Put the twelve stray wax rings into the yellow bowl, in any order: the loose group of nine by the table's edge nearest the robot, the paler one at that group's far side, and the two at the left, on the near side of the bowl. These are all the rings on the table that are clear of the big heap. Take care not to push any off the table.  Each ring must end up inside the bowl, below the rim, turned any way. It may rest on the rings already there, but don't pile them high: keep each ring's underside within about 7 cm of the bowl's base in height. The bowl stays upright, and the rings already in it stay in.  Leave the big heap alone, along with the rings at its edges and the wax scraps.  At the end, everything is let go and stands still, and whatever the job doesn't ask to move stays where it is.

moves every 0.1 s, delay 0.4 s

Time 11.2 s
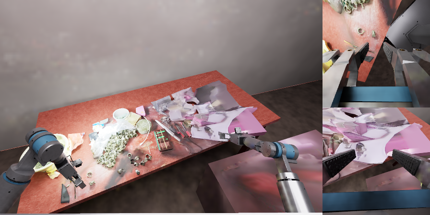C544 R598693395499568574600499502092e603644251 L404693320501600501571500429041e374638258 E500543

B510497497
B505498498
hold
hold
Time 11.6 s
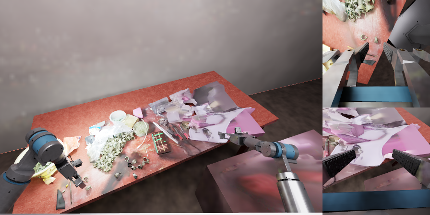C543 R600688397500568574600499502092e605639253 L406688323501600501570500429041e375633261 E500543

hold
hold
E603500
E603500
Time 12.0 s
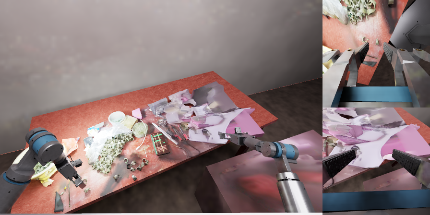C543 R599688397500568574600499502092e605639253 L405688323501600501570500429041e375633261 E502543

E558500
E513500
hold
hold
L499506498
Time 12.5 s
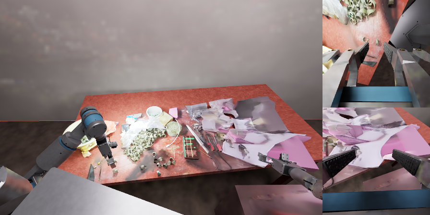C543 R644691357522568570596499471092e605642219 L437691346501600500545500411041e389636297 E518543

L499513497
L498521496501501501492
L497526496501502501492
L499520498
L500513500
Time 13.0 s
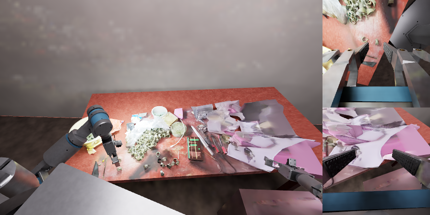C543 R650691350525568569594499467092e604642214 L442692348502600500541500409041e391636301 E521543

L499507499
Le503502496
Le504502497
hold
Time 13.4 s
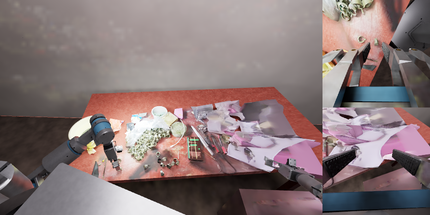C543 R650691350525568569594499467092e604642214 L441701347501600501540501408033e389637296 E521543

hold
hold
L502504500500498499500
L503508499500496499500
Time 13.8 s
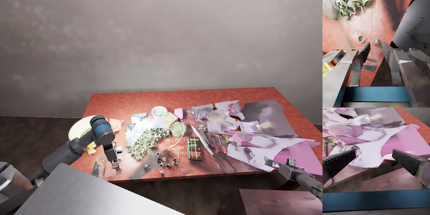C543 R650691350525568569594499467092e604642214 L440703347500600501539501408033e389638295 E521543

L502511499499496500500
L501513500499497500500
L500513500
L500513500
L500509500
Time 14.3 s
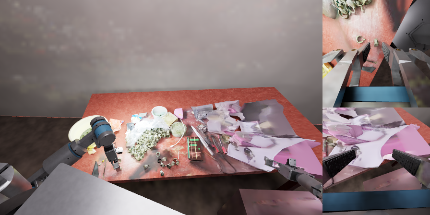C543 R650691350525568569594499467092e604642214 L441705347501600501542501409033e389638294 E521543

L500505500
L500503500500500500473
L500501500500500500473e504502495
L500500500500500500486e504502496
